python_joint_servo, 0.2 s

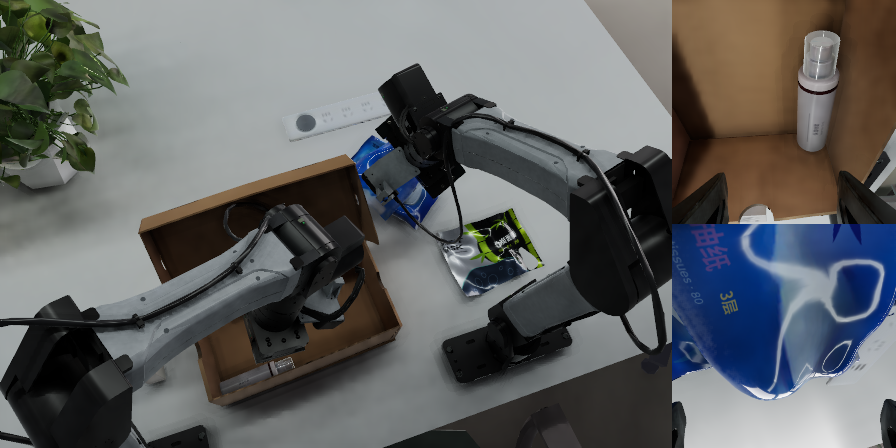R joints 14 85 54 -37 16 -101, 330 -256 97, 42 -18 -89, 86 39 33, 98. L joints -67 103 79 -86 -5 20, 108 71 113, -6 34 -94, -100 -4 5, 56. Camera -75 21 827, 40 -13 -91, -32 -95 0
right.servo_j([0.243, 1.481, 0.945, -0.643, 0.278, -1.757])
right.gripper.move(0.098)
left.servo_j([-1.162, 1.790, 1.375, -1.500, -0.079, 0.357])
left.gripper.move(0.056)

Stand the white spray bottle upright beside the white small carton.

right.servo_j([0.146, 1.515, 1.116, -0.829, 0.079, -1.781])
right.gripper.move(0.093)
left.servo_j([-1.162, 1.791, 1.375, -1.509, -0.078, 0.355])
